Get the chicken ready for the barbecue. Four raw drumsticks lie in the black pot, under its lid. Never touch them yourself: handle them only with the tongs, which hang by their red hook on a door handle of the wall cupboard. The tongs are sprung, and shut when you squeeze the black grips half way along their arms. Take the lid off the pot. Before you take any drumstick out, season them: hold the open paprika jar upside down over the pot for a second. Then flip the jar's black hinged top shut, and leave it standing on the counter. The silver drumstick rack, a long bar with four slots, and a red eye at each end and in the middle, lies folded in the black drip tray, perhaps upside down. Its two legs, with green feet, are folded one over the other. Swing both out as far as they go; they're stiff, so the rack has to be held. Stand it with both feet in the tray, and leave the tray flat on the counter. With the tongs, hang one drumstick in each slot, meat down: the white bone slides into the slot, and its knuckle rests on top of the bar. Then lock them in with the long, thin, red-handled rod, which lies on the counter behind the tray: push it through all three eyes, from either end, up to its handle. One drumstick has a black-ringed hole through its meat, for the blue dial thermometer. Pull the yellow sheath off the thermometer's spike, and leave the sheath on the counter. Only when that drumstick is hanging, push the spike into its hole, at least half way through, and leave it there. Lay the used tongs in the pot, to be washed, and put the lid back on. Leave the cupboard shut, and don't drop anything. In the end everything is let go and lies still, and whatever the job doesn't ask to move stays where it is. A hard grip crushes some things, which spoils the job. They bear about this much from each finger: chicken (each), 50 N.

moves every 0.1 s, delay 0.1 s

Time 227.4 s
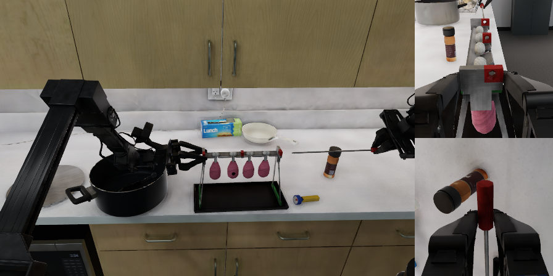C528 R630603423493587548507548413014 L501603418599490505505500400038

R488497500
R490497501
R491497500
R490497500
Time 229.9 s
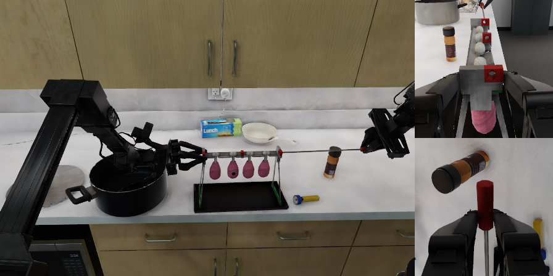C528 R621602422494587548507549413014 L501603418599490505505500400038

R493500500
R493500500
R493501500
R493501500
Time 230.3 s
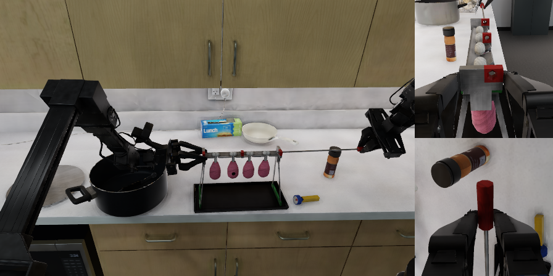C528 R619602422494587548507549413014 L501603418599490505505500400038

R492501500
R493501500
R493501499
R492501499
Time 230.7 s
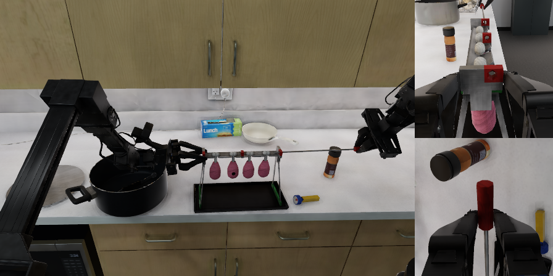C528 R617602422494587549507549413014 L501603418599490505505500400038

R493501500
R493501500
R493501500
R493501500
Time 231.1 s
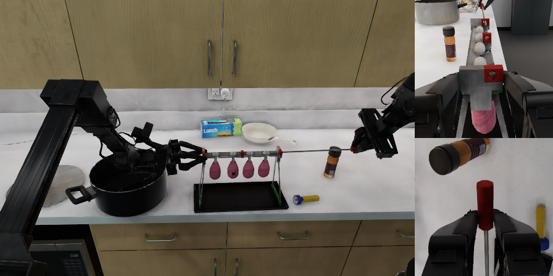C528 R614602422494587549507549413014 L501603418599490505505500400038

R492501499
R492501500
R493501500
R493501500
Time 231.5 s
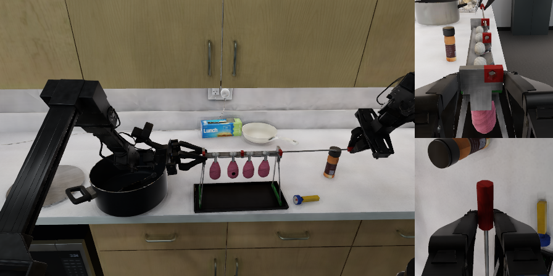C528 R611602422494587549507549413014 L501603418599490505505500400038

R493502499
R494501500
R492502499
R492501499
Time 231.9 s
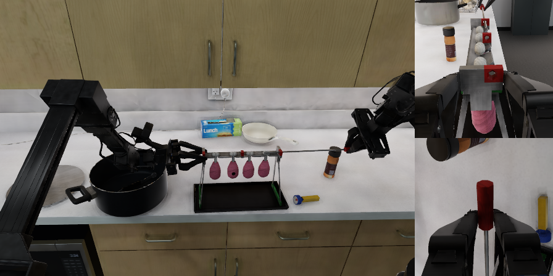C528 R609602422494587549507549413014 L501603418599490505505500400038

R493501500
R493502500
R492501500
R493502499
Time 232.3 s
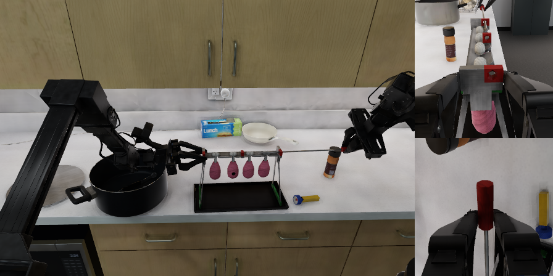C528 R606602422494587549507549413014 L501603418599490505505500400038

R492501499
R492502499
R493501500
R493501500
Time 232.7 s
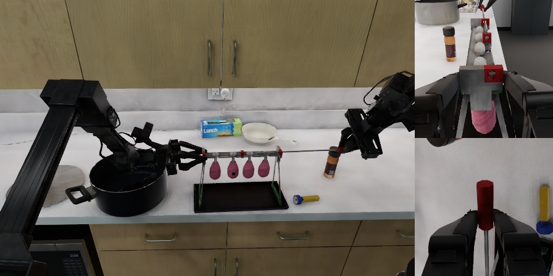C528 R603602421494587549507549413014 L501603418599490505505500400038

R492501500
R493502499
R492502500
R492502499
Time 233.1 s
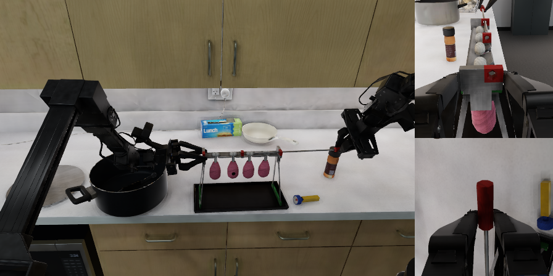C528 R601602421494587549507549413014 L501603418599490505505500400038

R493502499
R493501500
R492502500
R492502500
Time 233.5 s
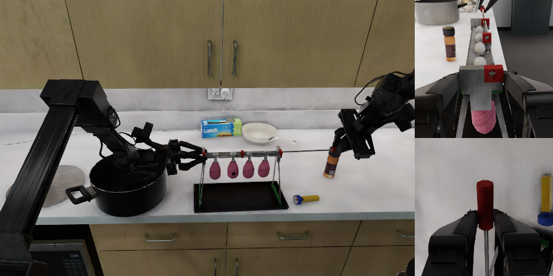C528 R598602421494587549507549413014 L501603418599490505505500400038

R492502500
R492501499
R493502499
R496502500
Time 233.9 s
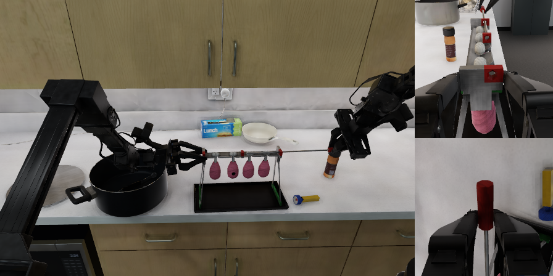C528 R596602421494587549507549413014 L501603418599490505505500400038

R498502500
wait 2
R499502499
R497502499
R495502498500501500490
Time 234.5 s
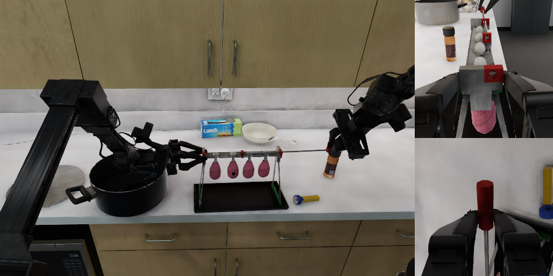C528 R595602421494587549507549413014 L501603418599490505505500400038

R493501498
R492502498
R492501500
R493502499
